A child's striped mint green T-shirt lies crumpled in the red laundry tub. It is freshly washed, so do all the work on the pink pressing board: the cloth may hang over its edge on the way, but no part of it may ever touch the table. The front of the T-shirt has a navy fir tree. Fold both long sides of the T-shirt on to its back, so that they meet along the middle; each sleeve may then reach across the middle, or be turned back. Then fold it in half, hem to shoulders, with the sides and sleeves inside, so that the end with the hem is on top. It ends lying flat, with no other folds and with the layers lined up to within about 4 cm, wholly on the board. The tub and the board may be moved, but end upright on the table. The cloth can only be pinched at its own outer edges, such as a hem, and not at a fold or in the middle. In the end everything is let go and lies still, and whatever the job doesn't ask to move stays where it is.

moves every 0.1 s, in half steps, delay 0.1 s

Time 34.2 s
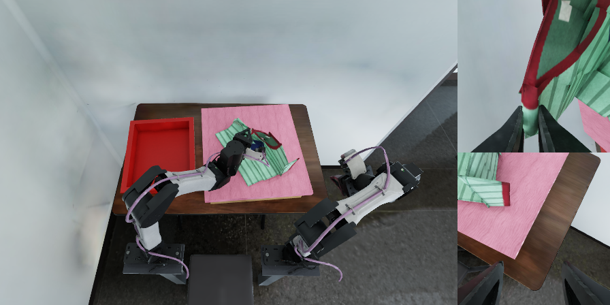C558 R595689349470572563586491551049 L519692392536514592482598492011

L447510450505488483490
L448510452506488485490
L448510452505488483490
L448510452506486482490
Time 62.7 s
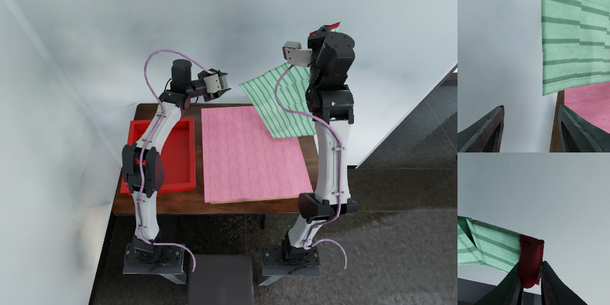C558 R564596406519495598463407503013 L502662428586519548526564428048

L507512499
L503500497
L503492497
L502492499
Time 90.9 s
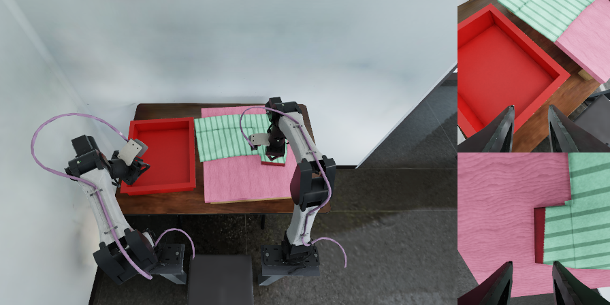C558 R545711378501600499509501600033 L433686354544571555579498438030

R499564506
R498554510
R498552510
R498546507
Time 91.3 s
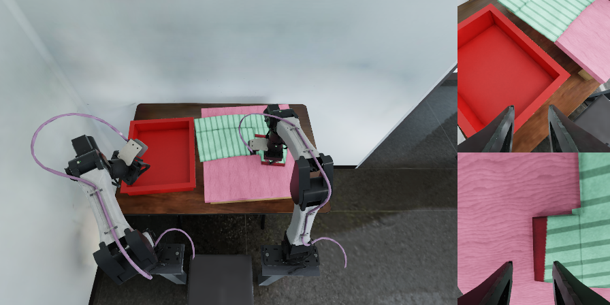C558 R545719378501600499509501600033 L433686354544571555579498438030

R498540504
R500532503
R500530500
R500530497
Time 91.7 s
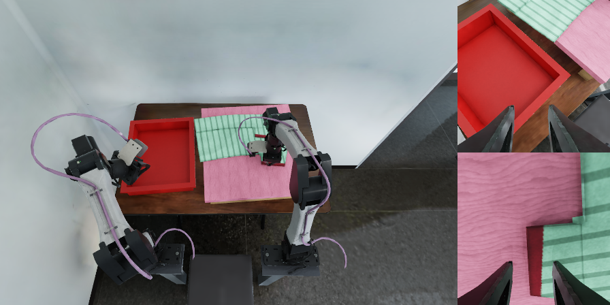C558 R545723380500600500509500600033 L433686354544571555579498438030

R501532494
R501530494
R501524494
R501518494
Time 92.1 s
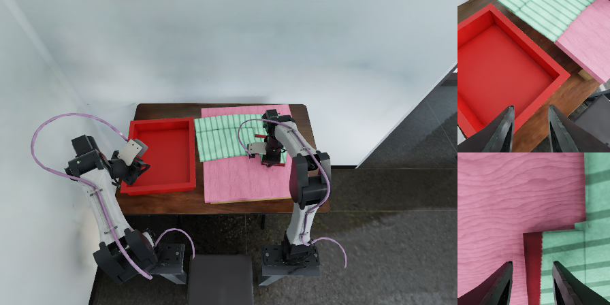C558 R545726380500600500509500600033 L433686354544571555579498438030

R502514493
R501514492
R502514490
R501512492
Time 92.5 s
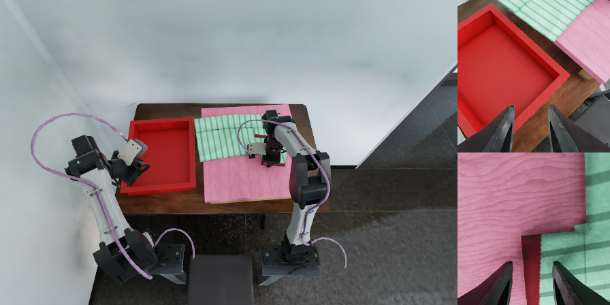C558 R545727379501600500509500600033 L433686354544571555579498438030

R501506494
R500504497
R500504497
R500504497
R500504497
R500504497
R500504497
R500498497499500498466
R502494496497500500466
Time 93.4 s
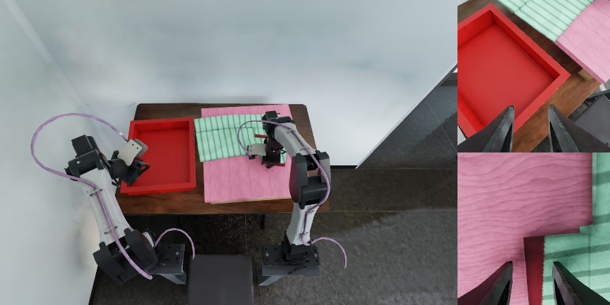C558 R545727380500600501509499600016 L433686354544571555579498438030

R501496489494500499485
R501496494497500500490
R499496496497500500490
R502496496497500500490
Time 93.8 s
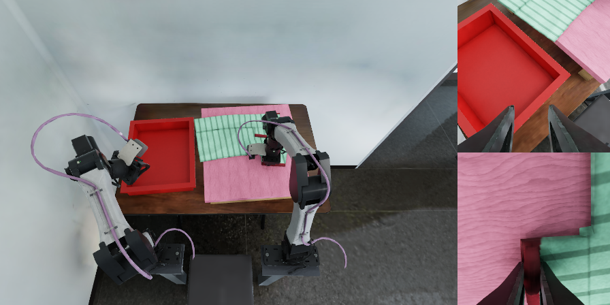C558 R545727379501600500509500600011 L433686354544571555579498438030

R502496496
R500496497
R499496498
R500496500
R501496502
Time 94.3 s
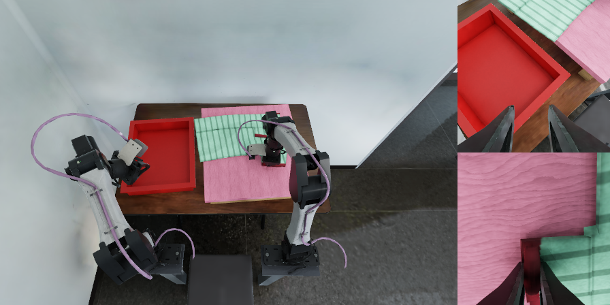C558 R545727378501600498509502600011 L433686354544571555579498438030

R500496503
R498496504
R498496504
R501496504
R500496503
R500496503
R498496504
R500496503
R500496503
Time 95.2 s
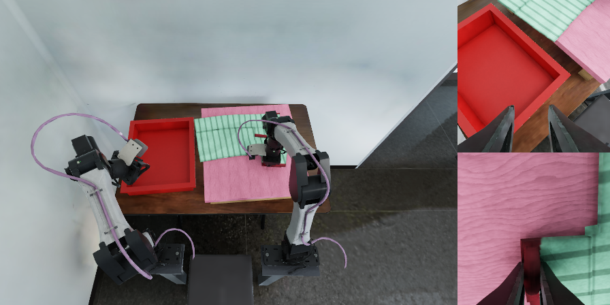C558 R545727378501600498509502600011 L433686354544571555579498438030

hold
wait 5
R497456513503498500490
R496414524503494500490
R495384535506494501490
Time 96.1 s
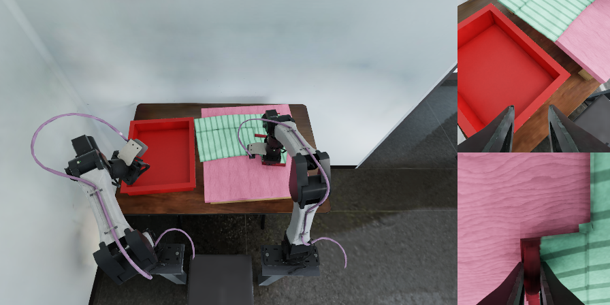C558 R545720382501600502508498600011 L433686354544571555579498438030

R498388527503494497490
R500412526503494497490
R501426533507496497490
R498440555516498500490
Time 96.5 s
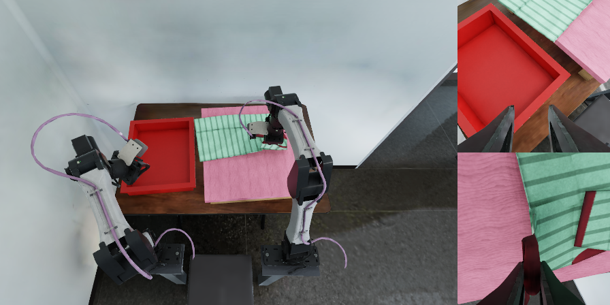C558 R543700392499599515505485599011 L433686354544571555579498438030

R495450571524500501490
R495474581524500501490
R496492585524500501490
R497502579521500501490
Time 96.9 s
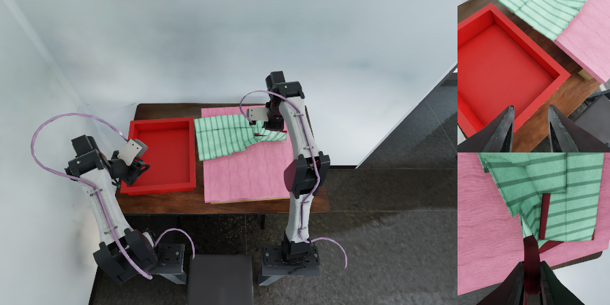C558 R542691403498596528504472596011 L433686354544571555579498438030

R496512585522502502490
R495514586524502501490
R493514587524502501490
R495512568518502501490
